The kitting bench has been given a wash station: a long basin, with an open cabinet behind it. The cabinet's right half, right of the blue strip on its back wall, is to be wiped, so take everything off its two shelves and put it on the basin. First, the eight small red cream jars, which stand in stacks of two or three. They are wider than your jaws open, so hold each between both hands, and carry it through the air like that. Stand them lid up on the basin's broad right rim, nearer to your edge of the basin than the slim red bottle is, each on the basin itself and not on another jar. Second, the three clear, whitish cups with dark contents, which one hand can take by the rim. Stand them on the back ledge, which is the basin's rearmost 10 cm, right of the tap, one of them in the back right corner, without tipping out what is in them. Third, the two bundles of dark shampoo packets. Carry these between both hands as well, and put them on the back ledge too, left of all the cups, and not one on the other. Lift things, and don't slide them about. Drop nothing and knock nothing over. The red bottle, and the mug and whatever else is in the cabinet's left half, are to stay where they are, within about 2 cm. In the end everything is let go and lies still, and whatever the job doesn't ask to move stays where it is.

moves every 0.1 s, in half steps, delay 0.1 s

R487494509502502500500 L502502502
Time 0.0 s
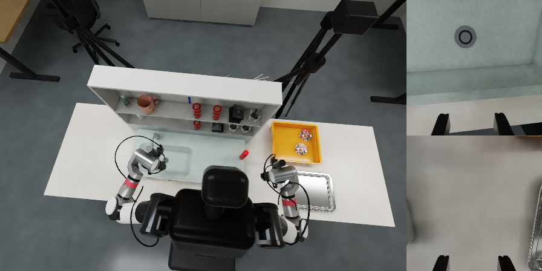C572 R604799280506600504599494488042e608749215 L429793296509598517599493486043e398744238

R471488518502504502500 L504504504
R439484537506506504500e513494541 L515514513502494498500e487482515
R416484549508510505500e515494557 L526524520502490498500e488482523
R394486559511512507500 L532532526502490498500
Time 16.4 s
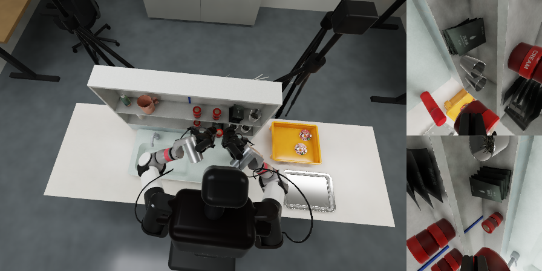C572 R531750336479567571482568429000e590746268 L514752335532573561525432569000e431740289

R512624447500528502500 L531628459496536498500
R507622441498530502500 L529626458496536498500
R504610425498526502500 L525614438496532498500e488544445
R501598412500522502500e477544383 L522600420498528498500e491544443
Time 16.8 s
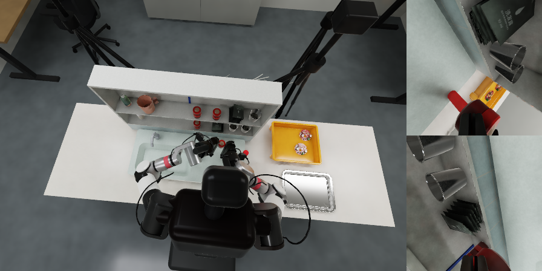C572 R536775325496567574466569436000e590758248 L520777328546573551541432560000e426749278

R508604419500516502500e491528382 L528606422498520498500
R509616431498508504500 L528616430496512498500
R510608455 L526608448496506498500
R508596475 L521598464
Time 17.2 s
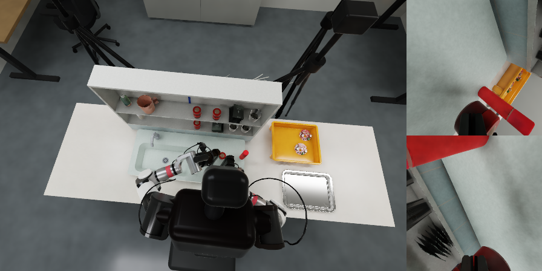C572 R539798310504567574458568440000e589762228 L523800315551573545548432555000e426756268

R503564492 L516566479
R498540496e489504483 L511540483e516516479
R494518502e487506487 L509520491e511512483
R494512502 L509514491
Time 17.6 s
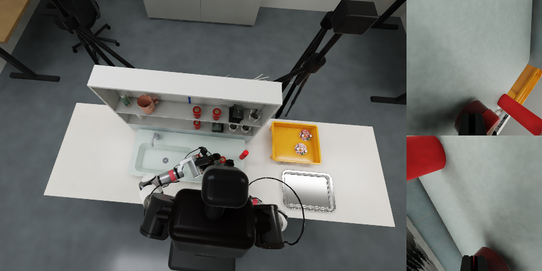C572 R540811308504568574459568439000e590762223 L525812313551573544549432555000e429760263

R494502504 L507506493
R494498504 L507500491
R500496500 L502498494
R506496498 L496498496
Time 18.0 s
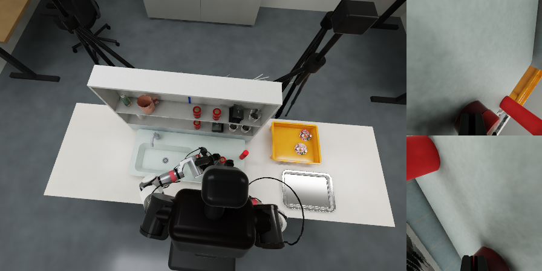C572 R540812308503567574459568440000e590762222 L525814313552573544548432556000e430761262

R514494495 L490496501
R519496492 L484496505
R513500493 L488498505
R506502498 L496498502
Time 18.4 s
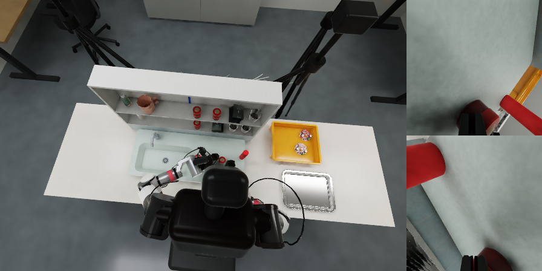C572 R542811307502567574459568440000e592761221 L523813313552573543548433556000e428760262

hold
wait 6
R502482500 L500482500
R500464500 L500464500
R495428510500496498500 L495428510500496500500
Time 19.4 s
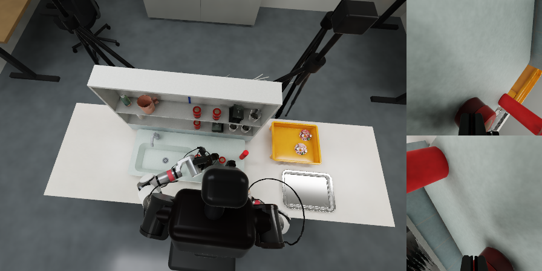C572 R543809306503567574458568440000e593761222 L522811313552573543548433556000e427759263

R490402521498490496500 L489402519500492500500
R472390550500482494500 L475388540500486498500
R459392569499476490500e470508597 L460390557500480498500
R446392583499472490500e455502614 L447392570500476498500e488480523
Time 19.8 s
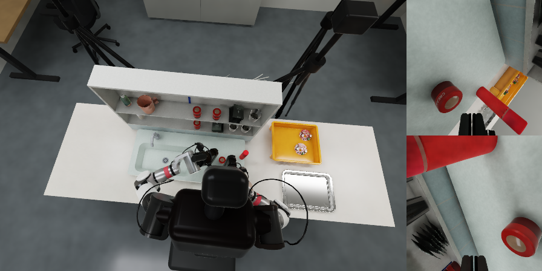C572 R540791312499570572468568434000e592760232 L518792318549574546543433561000e424756267

R438396583499472492500 L441398569500474496500e490480521
R435398585501468490500 L437402569500470496500
R430402582501466488500 L433402572502470496500
R430402580501466488500 L431400572502472496500
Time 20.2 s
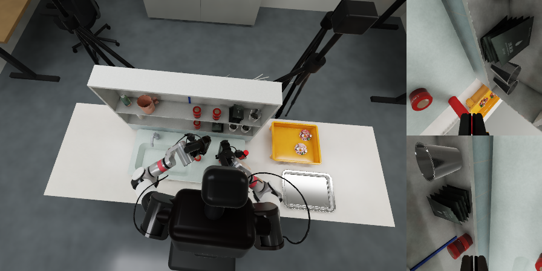C572 R527771329489572569490568427000e583757256 L506771332540574555529433569000e421750272

R428402578501466490500 L429404570502472496500
R428402578501470492500 L427404570504474496500
R426404576503470492500 L425406568504474496500e494464531
R429410568503474492500 L431412564502478496500e498466530
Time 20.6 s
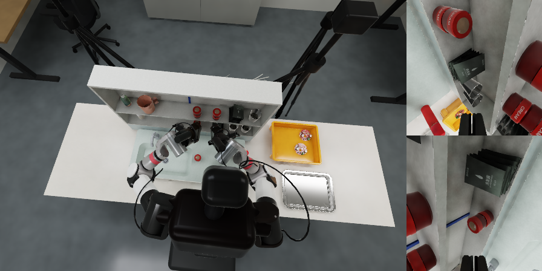C572 R513753345478573564513567427000e573743277 L491752347530572562513432572000e418742279

R435418561504480494500 L440418557502484496500
R451440544502488498500e473428542 L455440544502490498500
R468458529502494500500e488442529 L470460528502492498500
R489480515 L485484513
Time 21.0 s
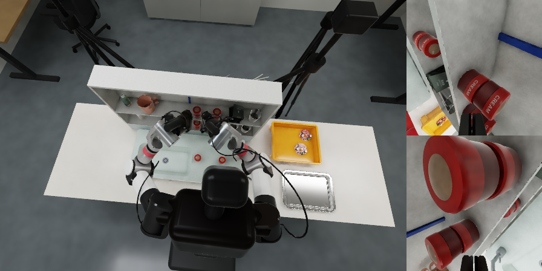C572 R501739356473573562523568430000e565729288 L480738357525571566504431572000e417736284

R494492504 L494494504
hold
hold
hold
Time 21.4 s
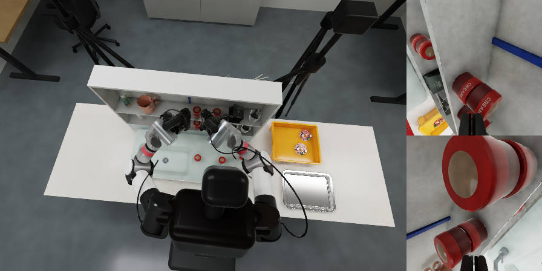C572 R501737357473573563524568431000e565726290 L478736358525570567503431572000e417735285

hold
R499504516 L503504518
R499508532 L505508534
R499512542 L509512543
R496512548 L512512549
R493508533 L517508533
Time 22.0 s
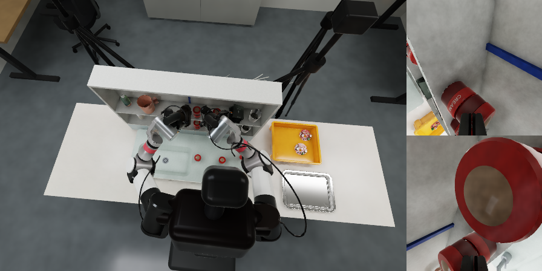C572 R501739364473573563524568431000e563725290 L479738365525571566502431572000e419734287

R485502515 L519504515
R480498506e493482507 L521502506
R482500503e494482506 L518502505
R492498503 L514502501
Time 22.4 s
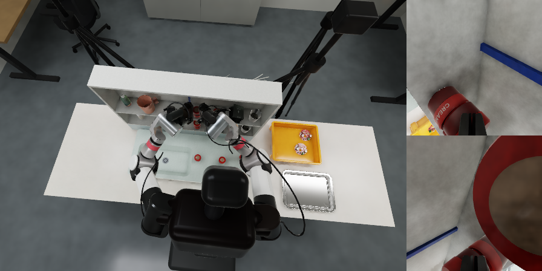C572 R498740368473573563524568431000e561722291 L482739369524571567502431572000e423733289

R492498499 L512500497
R492492497 L510494495
R492486497 L510488495
R492480499 L510482497
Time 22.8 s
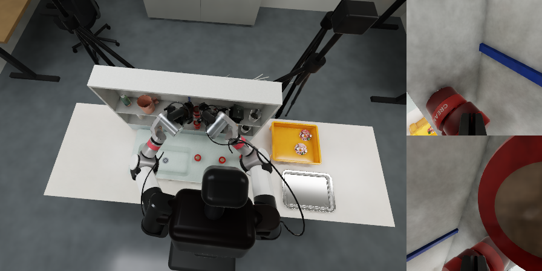C572 R498740368474574563524568431000e561721292 L482738369523571567502431572000e423733290

R492478499 L510480497
R490486497 L510488497
R490492497 L510496497
R490496497 L510498497
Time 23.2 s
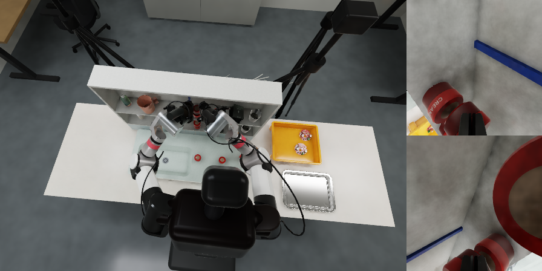C572 R498737369474573563524568430000e561719292 L482736369523571567502431572000e423732290

R490496497 L510498497
R490496497 L508498497
R490496495 L508498497
R490496495 L508498497
R490496495 L508498497
R490496497 L508498497
R490496497 L508498497
R490496497 L508498497
R490496497 L508498497
R490496497 L508498497
R488496479 L506498479
R487496461 L505498461
R490500425 L508502427
R496502398 L514506401
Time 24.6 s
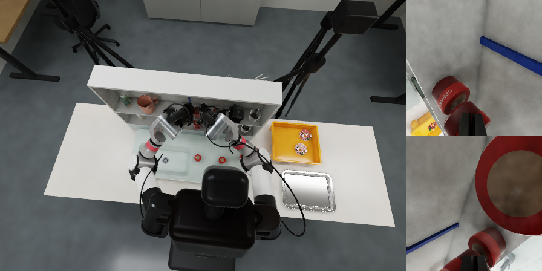C572 R499737363474574563524568430000e563722291 L482736363524571567502431573000e422733288

R520522394 L536524397
R540538400 L558538403
R551572416e581554457 L569572412
R551594430e586554445 L568594426
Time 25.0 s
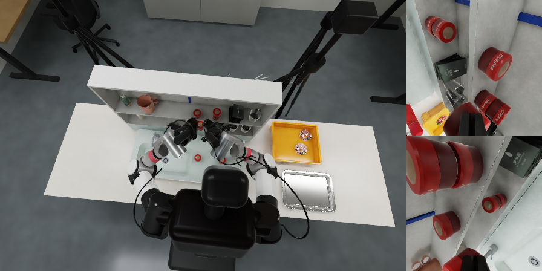C572 R505743343474573563524568431000e573732285 L489742344523570567501431572000e420741282

R541608433 L556610427498506498500
R529612432 L544614428
R514616427 L532618425
R508616423 L524616422
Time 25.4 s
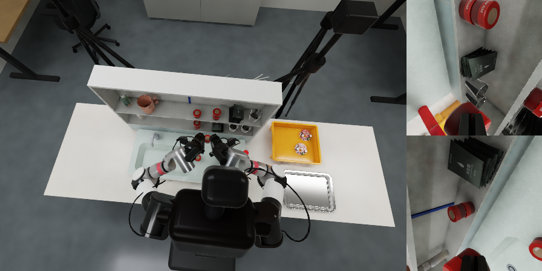C572 R514765330474573563524568431000e588743272 L498764331523570567502430572000e422753269

R502614420 L519614416
R499612416e516556398 L515612415e501540384
R499610414e512550393 L515614413e507532381
R499610412 L515614413
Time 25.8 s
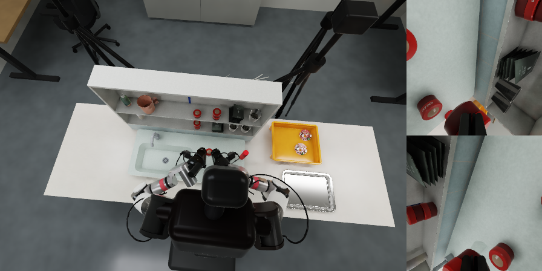C572 R517789315475573564525569432000e593754254 L501787316524570567503430571000e421761249

R501602436 L517604436
R501594462 L519594460
R497562484 L515562483
R493538491e490510475 L509538489
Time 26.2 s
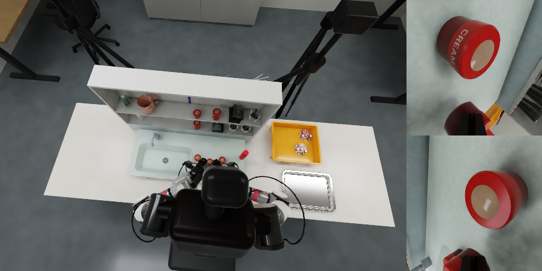C572 R519809305474573563525568431000e595758240 L503808305524571566503431572000e422763234

R490518497e489510483 L506520498
R490512497 L506514496e511504487
R490504499 L506506498e509504489
R490498499 L506502498
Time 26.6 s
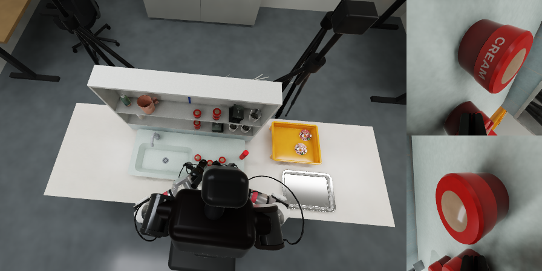C572 R519814304474574563525568431000e594759237 L503813305524571566503431573000e424764232

R496494498 L500498498
R502494498 L492496499
R510494497 L484494499
R518496499 L480496502
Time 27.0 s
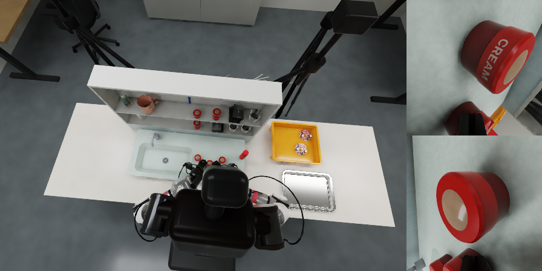C572 R519813304473573563525568431000e595759237 L502812304525571566503431573000e423764232

R514498499 L486500501
R504498500 L494500500
hold
hold
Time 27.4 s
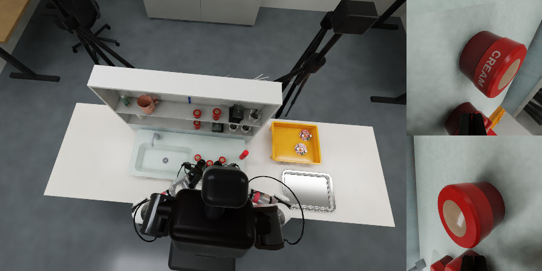C572 R521813304473573563525568431000e597758236 L500812305525571566503431572000e421763232

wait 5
R500484500 L498484500
R500468500 L498468500
R503434508500500500500 L502436506
R505410514500504502500 L505412512500502502500
R509392539504510506500 L513394537502506500500
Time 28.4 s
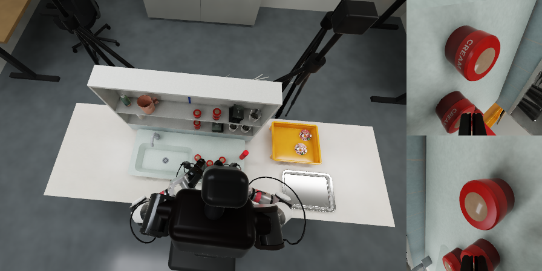C572 R522804304473574562523567430000e598757239 L500803305524572565503432573000e420762235

R515392557503514508500e491496535 L519392559502508500500
R516392577505516510500e481498544 L520394579502510502500e530500600
R515398585505518514500 L521400585502512502500e536492603
R515400589505520514500 L519402589502510500500
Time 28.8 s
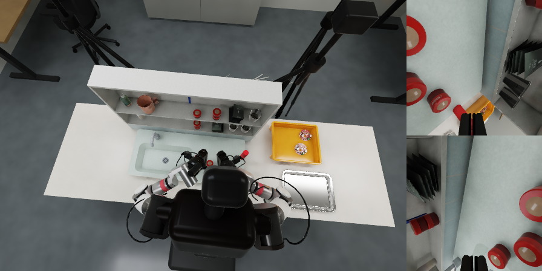C572 R525783316476572565511569428000e596755247 L503782316528573563509433574000e423761252

R513400589503520514500 L515404591502510502500
R509400588503520514500 L511402591502510502500
R507396588505520514500e454478572 L507402588502510502500
R503394584505518514500e450472572 L505398584502508502500
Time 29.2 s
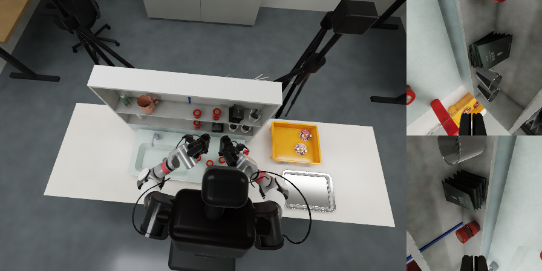C572 R528763333479569570493570429000e590751261 L506763334532573560516433573000e429754273

R498394580503516514500 L503398582502508502500e534438580
R498402572503514512500 L500404574502508502500e531440566
R497410564505512508500 L501414564
R498436546502506506500 L502438546
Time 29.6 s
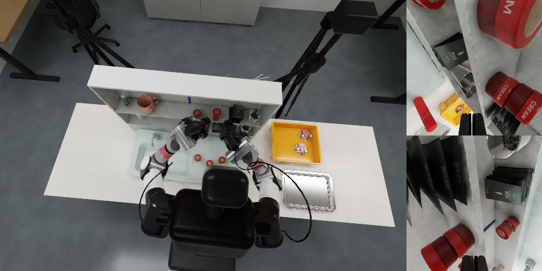C572 R528743349482566573479570432000e582743275 L506744350534573559521433572000e434742288

R496456530 L501458532502502500500
R499480514e503478516 L501482514
R498492504e507486507 L500492504
hold
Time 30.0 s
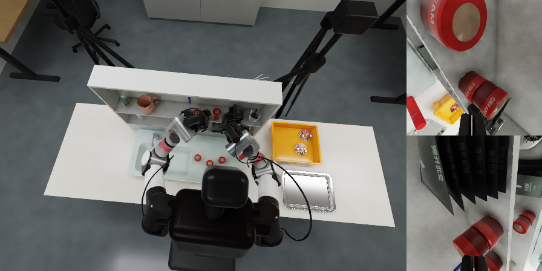C572 R528735354481565574476570433000e579738281 L506737355534573559521433571000e437736293

hold
hold
R501504518 L505504518
R503508536 L509508533
R506512546 L511512543
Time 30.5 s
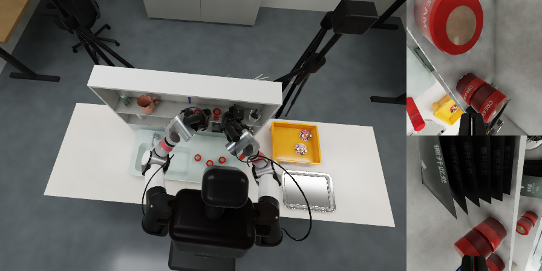C572 R528736357481565574476570433000e580737281 L506738358534573559521433571000e438735294

R504512552 L514514549
R497508536 L517510533
R487504517 L519504515
R481500510 L520500504
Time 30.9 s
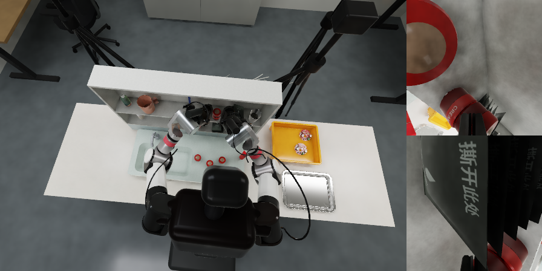C572 R528738365481565574476570433000e579735282 L509740365534573559521433571000e441733296

R483500507 L520500502
R488500503 L512500501
R490500499 L510500497
R490492499 L510494495
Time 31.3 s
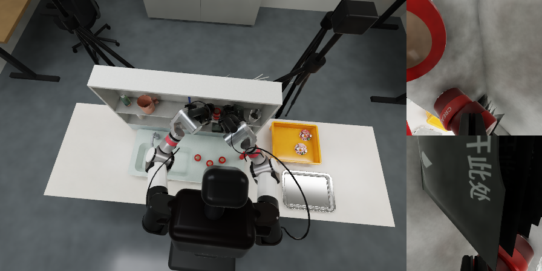C572 R527738366482565574476570433000e577735283 L510740366533573559521433571000e443733296

R490486499 L510488495
R490482499 L510482497
R490480499 L510480497
R490486499 L510486495
